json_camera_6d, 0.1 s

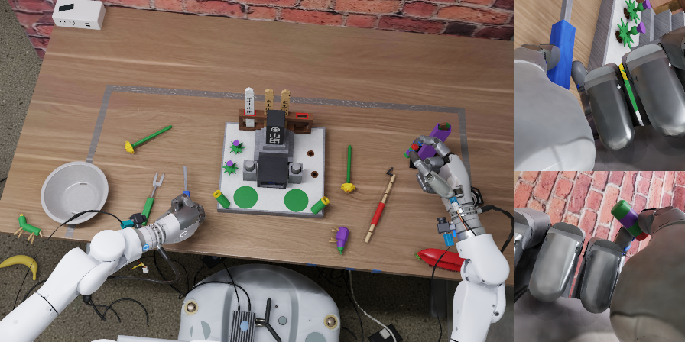R 332 -47 1142, -86 -51 -5, -36 67 -65, 11, tips -20 -153 235, -19 -171 236, -2 -142 143, 18 -144 136, 36 -150 126. L -178 86 1369, -4 -62 79, 100 -5 2, 14, tips -42 152 228, -42 173 229, -14 143 136, 7 145 130, 26 152 122. Camera 1352, 0 -38 -92
{"right": {"position": [0.332, -0.047, 1.142], "rotation": [-0.366, 0.539, 0.759, -0.358, 0.671, -0.649], "gripper": 0.011, "thumb": [-0.020, -0.153, 0.235], "index": [-0.019, -0.171, 0.236], "middle": [-0.002, -0.142, 0.143], "ring": [0.018, -0.144, 0.136], "little": [0.036, -0.150, 0.126]}, "left": {"position": [-0.178, 0.086, 1.369], "rotation": [-0.029, -0.787, -0.617, 0.999, -0.048, 0.015], "gripper": 0.014, "thumb": [-0.042, 0.152, 0.228], "index": [-0.042, 0.173, 0.229], "middle": [-0.014, 0.143, 0.136], "ring": [0.007, 0.145, 0.130], "little": [0.026, 0.152, 0.122]}}

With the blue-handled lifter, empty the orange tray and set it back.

{"right": {"position": [0.299, -0.035, 1.144], "rotation": [-0.344, 0.594, 0.727, -0.327, 0.650, -0.686], "gripper": 0.005, "thumb": [-0.020, -0.153, 0.235], "index": [-0.019, -0.171, 0.236], "middle": [-0.002, -0.142, 0.143], "ring": [0.018, -0.144, 0.136], "little": [0.036, -0.150, 0.126]}, "left": {"position": [-0.169, 0.116, 1.346], "rotation": [-0.021, -0.791, -0.611, 0.999, -0.035, 0.010], "gripper": 0.000, "thumb": [-0.042, 0.152, 0.228], "index": [-0.042, 0.173, 0.229], "middle": [-0.014, 0.143, 0.136], "ring": [0.007, 0.145, 0.130], "little": [0.026, 0.152, 0.122]}}
